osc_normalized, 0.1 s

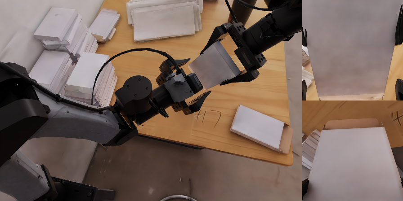R 358 -61 180, -16 64 -75, -66 -64 -40, 86. L 347 -19 138, 71 -70 -8, -66 -63 -40, 97. Camera 63 1 546, 43 18 -88, 20 -98 -10

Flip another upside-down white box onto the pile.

[0.000, 0.000, 0.000, 0.000, 0.000, 0.000, -0.69, 0.010, -0.015, 0.000, 0.000, 0.000, 0.000, -1.00]
